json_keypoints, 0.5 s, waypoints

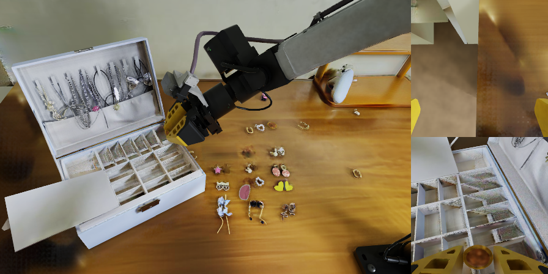R 254 2 86, -20 84 -51, 98 21 -3, 23. L 270 445 304, 46 -1 -89, 0 -100 1, 94. Camera -119 -15 453, 69 -10 -71, -9 -99 4
{"right": {"points": [277.6, -99.0, 147.0, 233.0, -2.8, 86.8, 275.2, 6.2, 85.4]}, "left": {"points": [215.0, 446.1, 410.5, 270.4, 387.9, 304.7, 270.2, 501.9, 303.3]}}

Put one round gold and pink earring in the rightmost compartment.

{"right": {"points": [285.2, -97.2, 145.9, 250.3, 3.3, 89.6, 269.7, 7.9, 89.3]}, "left": {"points": [215.0, 446.1, 410.6, 270.5, 387.9, 304.9, 270.2, 501.9, 303.5]}}
